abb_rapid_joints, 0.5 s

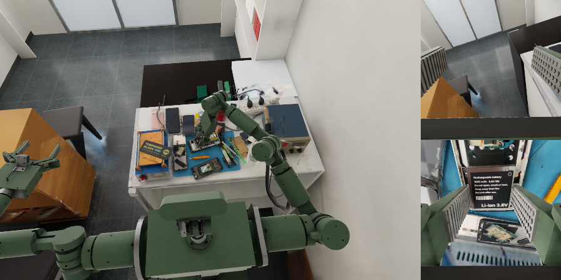R joints -155 -115 141 -22 -19 -83 -62, 550 -14 45, -4 35 -94, -98 -21 -4, 46. L joints -138 1 58 -128 83 -99 159, 340 511 444, 94 1 -35, -10 -95 -29, 85. Camera -123 -32 1125, 53 -4 -85, -9 -100 -1
T_ROB_R: MoveAbsJ [-154.8,-115.3,140.8,-21.8,-19.0,-83.3,-61.8], vmax, fine, tool0;
T_ROB_R: g_MoveTo 45.6;
T_ROB_L: MoveAbsJ [-137.6,0.6,57.6,-128.4,83.2,-98.7,158.6], vmax, fine, tool0;
T_ROB_L: g_MoveTo 85.2;

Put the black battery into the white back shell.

T_ROB_R: MoveAbsJ [-154.0,-113.3,141.2,-27.2,-19.1,-79.3,-61.6], vmax, fine, tool0;
T_ROB_R: g_MoveTo 38.7;
